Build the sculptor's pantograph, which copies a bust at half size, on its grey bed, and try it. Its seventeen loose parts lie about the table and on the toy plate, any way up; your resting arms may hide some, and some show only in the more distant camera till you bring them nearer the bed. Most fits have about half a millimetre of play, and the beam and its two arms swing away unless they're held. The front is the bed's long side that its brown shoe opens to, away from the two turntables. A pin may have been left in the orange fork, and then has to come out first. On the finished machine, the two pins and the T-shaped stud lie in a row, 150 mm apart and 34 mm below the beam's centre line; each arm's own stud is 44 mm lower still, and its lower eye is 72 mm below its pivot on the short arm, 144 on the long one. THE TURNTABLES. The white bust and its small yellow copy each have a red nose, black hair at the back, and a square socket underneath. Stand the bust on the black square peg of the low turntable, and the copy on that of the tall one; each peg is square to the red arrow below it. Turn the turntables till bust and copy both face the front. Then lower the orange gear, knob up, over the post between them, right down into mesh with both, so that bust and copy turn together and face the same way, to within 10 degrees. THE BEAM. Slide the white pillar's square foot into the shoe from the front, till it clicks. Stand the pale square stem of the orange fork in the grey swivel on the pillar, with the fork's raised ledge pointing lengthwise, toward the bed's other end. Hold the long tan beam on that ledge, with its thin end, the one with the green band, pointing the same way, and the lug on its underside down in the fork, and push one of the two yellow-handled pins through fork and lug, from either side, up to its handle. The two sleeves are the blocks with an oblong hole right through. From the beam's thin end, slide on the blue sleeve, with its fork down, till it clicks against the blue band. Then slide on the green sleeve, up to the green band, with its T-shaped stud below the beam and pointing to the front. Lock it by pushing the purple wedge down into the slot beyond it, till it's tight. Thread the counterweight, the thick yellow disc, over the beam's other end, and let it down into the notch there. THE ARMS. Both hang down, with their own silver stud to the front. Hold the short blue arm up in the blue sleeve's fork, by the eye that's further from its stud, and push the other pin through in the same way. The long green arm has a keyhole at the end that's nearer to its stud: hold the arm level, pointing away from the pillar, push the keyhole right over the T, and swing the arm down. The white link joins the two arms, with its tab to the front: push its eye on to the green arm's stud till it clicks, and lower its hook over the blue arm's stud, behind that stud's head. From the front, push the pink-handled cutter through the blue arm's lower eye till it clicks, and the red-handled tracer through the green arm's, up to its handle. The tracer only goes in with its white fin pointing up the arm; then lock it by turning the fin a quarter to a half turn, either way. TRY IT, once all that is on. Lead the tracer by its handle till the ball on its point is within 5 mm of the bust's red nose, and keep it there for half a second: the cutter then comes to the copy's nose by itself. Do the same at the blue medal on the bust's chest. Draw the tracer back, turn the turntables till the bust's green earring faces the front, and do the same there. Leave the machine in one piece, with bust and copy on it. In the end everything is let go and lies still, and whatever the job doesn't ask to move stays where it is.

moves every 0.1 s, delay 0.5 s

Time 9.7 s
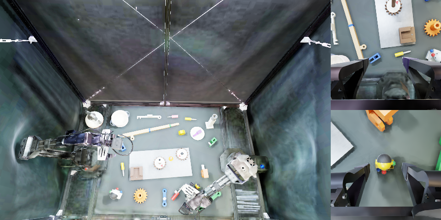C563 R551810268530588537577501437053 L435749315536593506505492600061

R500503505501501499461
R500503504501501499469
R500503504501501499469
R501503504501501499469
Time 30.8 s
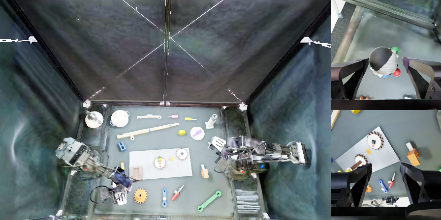C563 R563750309465594505581533451046 L426798260451586485532502405061

L492499502500501502460
L493499502500501501460
L493499502500501501460
L495498502500500501490
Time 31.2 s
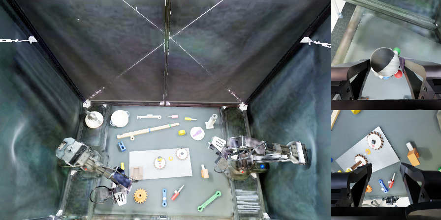C563 R563750309465594505581533451046 L425798260451586485532502405046

L498497501500500500490
L499498501
L499497501
L498497501
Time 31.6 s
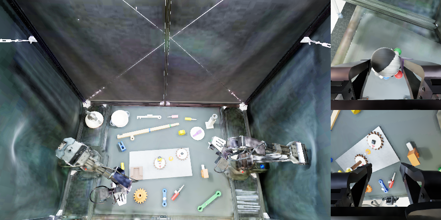C563 R563750309465594505581533451046 L425798260451586485532502405044

L499497501
L498497501
L499498501
L499497501
L499497501
L498498501
L498497501
L499497501
L498497500
L498497501
L499497501
L498497500
L497498501
L499498501
L499497501
L498497500
L498497501
L499497501
L498497501
L498498501
L499497501
L499497501
L499497501
L498486501
L498475501
L501461500499498499490
L504454499499497498490
L520447501503486495490
L536443504506476493490
L552445509508465491490
L561448513509459490490
L565455518509455490490
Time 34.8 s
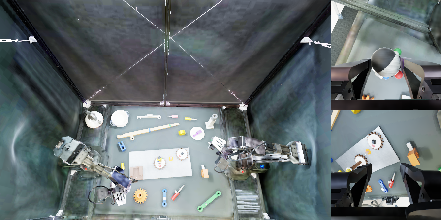C563 R563750309465594505581533451046 L426789260451586485533503406044

L566461520507453491490
L566468525505452491490
L566473528504451491490
L567477532502451491490
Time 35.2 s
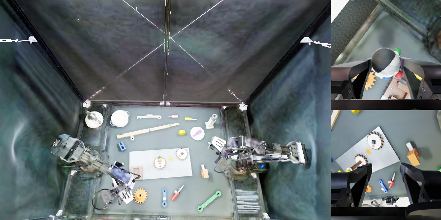C563 R563750309465594505581533451046 L442772261466592480568509427044

L567480534500451491490
L568485539498451491490
L568489543497451491490
L566494547496453490490
